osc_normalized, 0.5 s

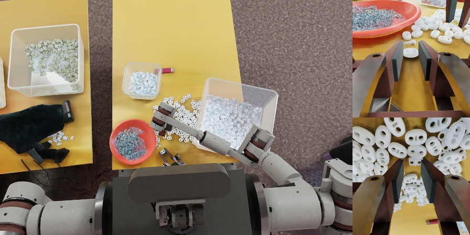R 387 26 19, 32 -12 -94, 34 94 0, 23. L 250 53 16, 77 50 -39, 54 -84 0, 21. Camera 4 3 1302, 30 -1 -95, -6 -100 -1

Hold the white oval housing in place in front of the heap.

[-0.009, -0.020, -0.007, 0.000, 0.000, 0.000, 0.43, 0.000, 0.000, 0.000, 0.000, 0.000, 0.000, 0.60]
